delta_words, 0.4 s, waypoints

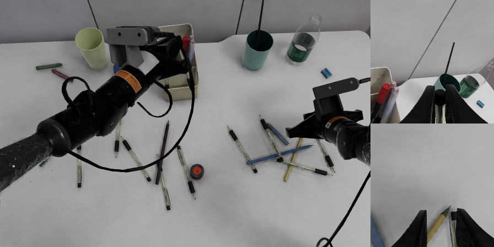R 304 758 337, -2 82 57, 97 -13 22, 21. L -21 564 409, 54 24 80, 79 -48 -39, 8. Camera 838, 0 92 39, 100 0 0

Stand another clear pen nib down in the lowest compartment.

R right 19 down 14 near 8 tipnear 12 tipright 2 open 1 L right 25 up 15 away 20 tipaway 11 cw 3 tipleft 7 close 8
